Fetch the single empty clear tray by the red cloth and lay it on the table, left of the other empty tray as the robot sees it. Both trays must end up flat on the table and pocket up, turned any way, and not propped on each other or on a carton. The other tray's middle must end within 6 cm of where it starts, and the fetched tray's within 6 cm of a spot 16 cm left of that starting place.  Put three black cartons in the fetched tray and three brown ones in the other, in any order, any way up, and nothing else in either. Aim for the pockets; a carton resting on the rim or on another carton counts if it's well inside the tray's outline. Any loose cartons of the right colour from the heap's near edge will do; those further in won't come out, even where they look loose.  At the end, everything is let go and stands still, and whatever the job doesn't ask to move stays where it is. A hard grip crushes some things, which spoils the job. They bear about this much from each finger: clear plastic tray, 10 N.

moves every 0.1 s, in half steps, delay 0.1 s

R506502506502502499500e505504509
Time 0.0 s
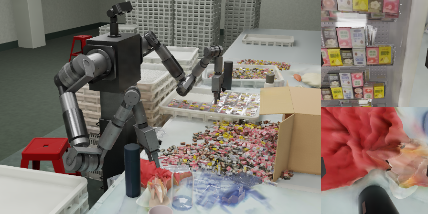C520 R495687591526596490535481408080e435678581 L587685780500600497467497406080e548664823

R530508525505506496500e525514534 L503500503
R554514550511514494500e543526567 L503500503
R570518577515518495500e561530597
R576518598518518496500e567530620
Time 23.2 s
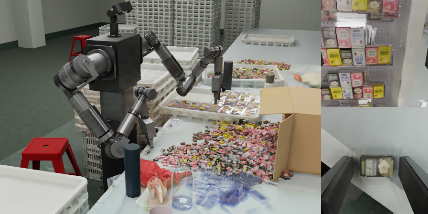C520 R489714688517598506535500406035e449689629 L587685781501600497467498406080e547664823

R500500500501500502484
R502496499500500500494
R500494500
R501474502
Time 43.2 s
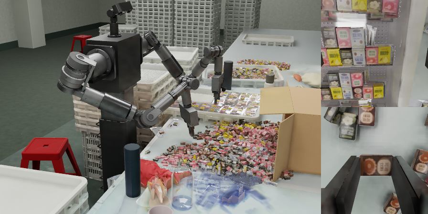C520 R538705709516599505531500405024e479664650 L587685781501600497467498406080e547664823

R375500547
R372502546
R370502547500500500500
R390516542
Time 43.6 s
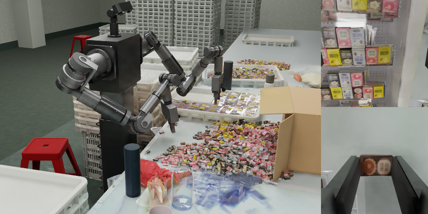C520 R512705718517599504530499405024e469672654 L587685781501600497467498406080e547664823

R407528538e457530511
R447532519e471522498
R483532506
R497520499
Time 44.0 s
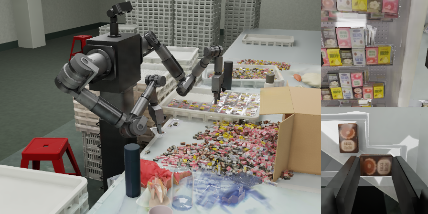C520 R500711723517598505531500405024e463677657 L587685781501600497467498406080e547664823

R497506497
hold
hold
hold
R500500500500500500514
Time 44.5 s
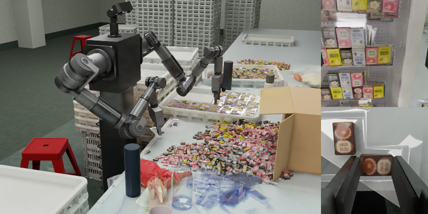C520 R500712723517598505530500405024e462678656 L587685781501600497467498406080e547664823

R500498500500500500511
R502480499
R504464499502502499500
R537464474503518497500
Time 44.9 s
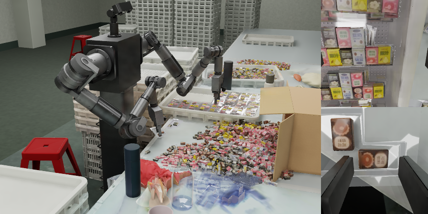C520 R500709722516599504530499405035e463677656 L587685781501600497467498406080e547664823

R566472448502532495500
R583486430502538493500
R588494426501542491500
R586498426500542494500
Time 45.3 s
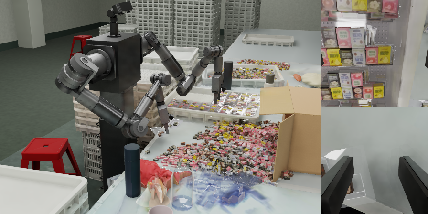C520 R515705710522598501504500400035e467675652 L587685781501600497467498406080e547664823

R583498430500540494500e533484461
R563498445500528494500e529484464
R544498458499518496500
R521500482499510498500
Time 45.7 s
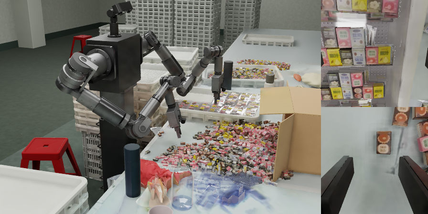C520 R528705699525597496482500402035e471673646 L587685781501600497467498406080e547664823

R507500495
hold
hold
R503516497499496503493
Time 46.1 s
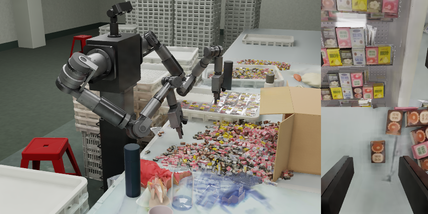C520 R529705698526597496481501402035e472673645 L587685781501600497467498406080e547664823

R509534495499492503493
R508536493
R504532494
R504524499e505500483
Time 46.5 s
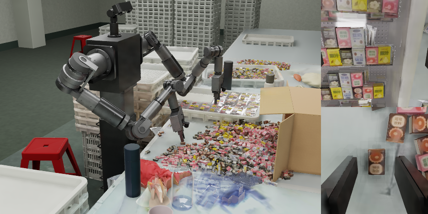C520 R531710697525597496484500401029e471674643 L587685781501600497467498406080e547664823

R504520499e508496482
R506510494
R501504497
hold
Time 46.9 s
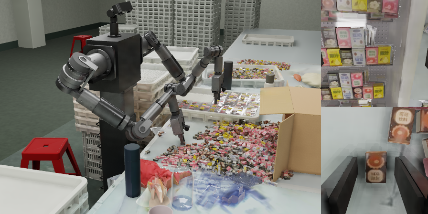C520 R531714697525597496484500401029e472674641 L587685781501600497467498406080e547664823

hold
R500500500500500500482
R500498500500500500482
R500496500500500500493
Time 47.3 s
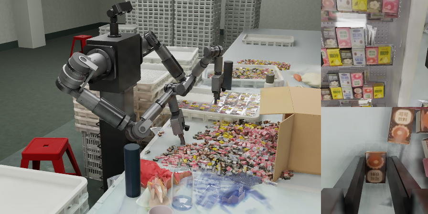C520 R532714697525597496484500401015e472674641 L587685781501600497467498406080e547664823

R500496500
R499474503e518484491
R497452503500498500500e528476494
R474454539500476494506
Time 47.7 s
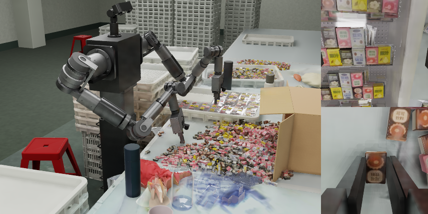C520 R531709697524597495484499401015e473672642 L587685781501600497467498406080e547664823

R443466578501458491500
R425484597502450493500
R419494604502446493500
R417498605501446491500
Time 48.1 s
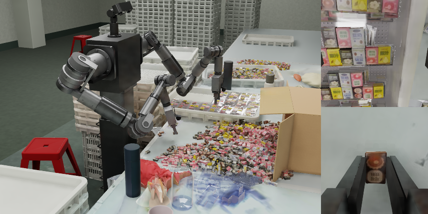C520 R517705715530595506519500402015e473672646 L587685781501600497467498406080e547664823

R417498605501446491500
R428512590502454495500e463520539
R442526574503464497500e452530532
R462534541502482499500
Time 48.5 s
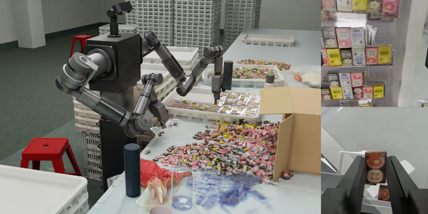C520 R503707734530594518551500414015e468675652 L587685781501600497467498406080e547664823

R485532512
R496518499
R497506499e482512504
Re485510505
